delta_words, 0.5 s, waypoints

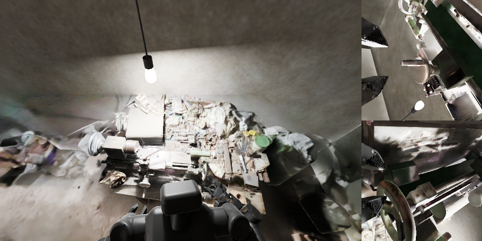R 159 1070 338, -66 22 72, 35 -76 55, 46. L -242 1003 151, 49 -45 75, -74 -66 9, 51. Camera 1161, -1 78 62, 100 1 0

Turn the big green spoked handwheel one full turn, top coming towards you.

R right 13 up 41 near 34 tipnear 41 cw 4 tipleft 27 open 1 L right 0 close 1
